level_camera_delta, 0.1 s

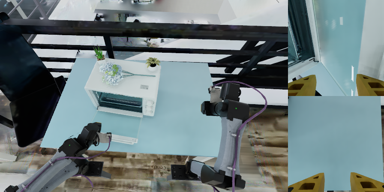R 334 665 342, 2 88 48, 100 0 -5, 26. L -256 856 293, 11 74 67, -14 68 -72, 44. Camera 979, 1 85 53, 100 -1 0

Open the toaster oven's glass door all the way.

R500500500500500500499 L499511499506498497500
